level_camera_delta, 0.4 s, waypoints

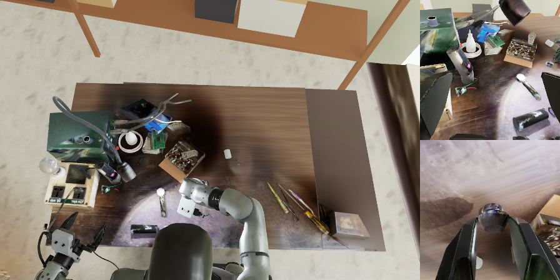R -21 1089 287, 12 97 23, -90 1 43, 26. L -317 927 154, 35 27 90, 93 -5 -35, 82. Camera 1145, 1 92 40, 100 -2 0

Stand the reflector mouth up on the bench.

R540498458452565543490 L500500500
